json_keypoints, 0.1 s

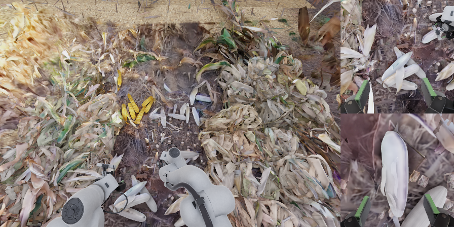R 593 10 278, 10 6 -99, 87 48 12, 90. L 346 296 682, 47 2 -88, 0 -100 -2, 90. Camera 146 -10 1547, 61 4 -79, 6 -100 0
{"right": {"points": [580.4, 3.2, 396.7, 545.1, -16.4, 271.0, 640.5, 36.9, 284.1]}, "left": {"points": [289.2, 294.3, 787.9, 346.0, 241.1, 681.3, 345.8, 351.3, 683.0]}}

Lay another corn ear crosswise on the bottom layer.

{"right": {"points": [580.7, 3.4, 394.6, 545.6, -16.7, 268.8, 641.5, 37.1, 282.2]}, "left": {"points": [289.2, 294.3, 787.9, 346.1, 240.8, 681.3, 345.8, 351.5, 683.1]}}
